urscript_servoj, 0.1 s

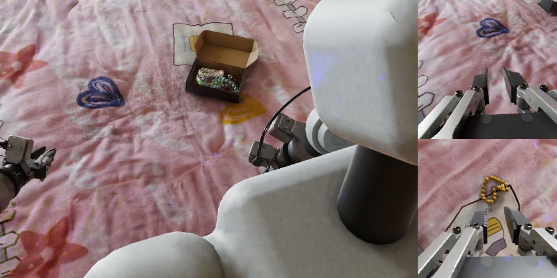R joints 41 55 -110 133 114 -14 39, 288 -39 80, 22 26 -94, 77 -64 0, 25. L joints -17 -1 83 -98 -72 0 17, 498 387 134, 68 -39 -62, -51 -86 0, 20. Camera -133 220 1021, 51 -17 -84, -33 -94 -1
servoj([0.7123, 0.9536, -1.9162, 2.3150, 1.9983, -0.2395, 0.6848]) # right
rq_move(191) # right
servoj([-0.3013, -0.0215, 1.4512, -1.7069, -1.2650, -0.0026, 0.2977]) # left
rq_move(205) # left

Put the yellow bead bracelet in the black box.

servoj([0.6801, 0.9806, -1.8950, 2.3043, 2.0238, -0.2131, 0.7213]) # right
rq_move(189) # right
rq_move(201) # left
